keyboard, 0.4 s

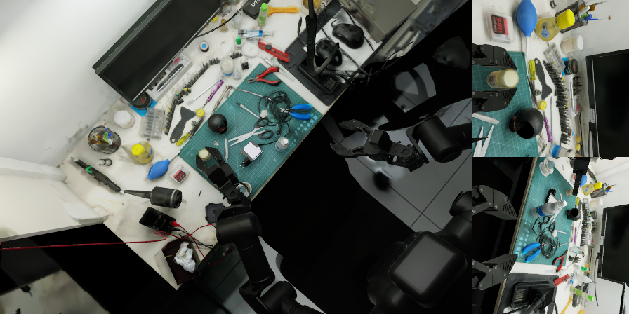R 343 1299 208, -67 66 33, 44 0 90, 69. L -108 1380 154, -50 61 61, 77 0 64, 35. Camera 1434, 0 99 10, 100 0 0

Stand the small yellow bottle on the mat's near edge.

L> d23 r34 s18 e1 x34
